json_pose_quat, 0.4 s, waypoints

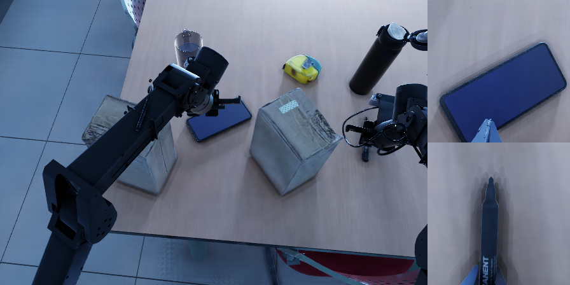R 552 -341 13, 36 4 -93, -8 -99 -7, 12. L 534 81 99, 47 -7 -88, 8 -99 12, 0. Camera 100 9 758, 46 6 -89, 15 -99 1
{"right": {"position": [0.552, -0.341, 0.013], "rotation": [0.028, -0.982, 0.047, -0.180], "gripper": 0.012}, "left": {"position": [0.534, 0.081, 0.099], "rotation": [0.049, 0.969, 0.051, 0.237], "gripper": 0.000}}

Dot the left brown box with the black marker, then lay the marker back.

{"right": {"position": [0.561, -0.339, 0.014], "rotation": [0.030, -0.979, 0.041, -0.196], "gripper": 0.000}}
